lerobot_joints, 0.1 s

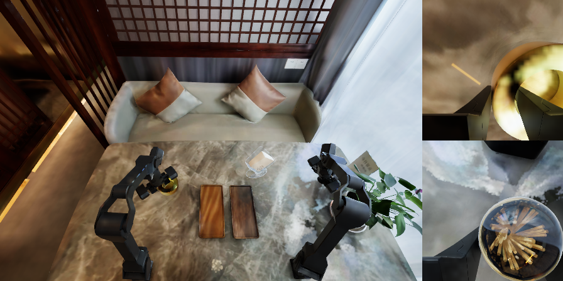R joints -23 116 81 -38 22 48, 380 -543 46, 12 -45 -88, -96 -27 1, 40. L joints -4 103 71 -57 0 -42, 323 287 50, 2 -1 -100, 62 -78 1, 20. Camera -42 61 877, 63 -2 -78, -1 -100 2
{"right_j1.pos": -23.4, "right_j2.pos": 115.7, "right_j3.pos": 81.4, "right_j4.pos": -37.5, "right_j5.pos": 21.6, "right_j6.pos": 47.5, "right_grip.pos": 47, "left_j1.pos": -3.8, "left_j2.pos": 103.4, "left_j3.pos": 71.0, "left_j4.pos": -56.6, "left_j5.pos": 0.3, "left_j6.pos": -42.1, "left_grip.pos": 24}

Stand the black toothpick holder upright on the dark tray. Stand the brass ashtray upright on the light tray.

{"right_j1.pos": -23.4, "right_j2.pos": 115.7, "right_j3.pos": 81.4, "right_j4.pos": -37.5, "right_j5.pos": 21.6, "right_j6.pos": 47.5, "right_grip.pos": 0, "left_j1.pos": -16.7, "left_j2.pos": 103.8, "left_j3.pos": 71.6, "left_j4.pos": -56.8, "left_j5.pos": 0.3, "left_j6.pos": -43.0, "left_grip.pos": 0}
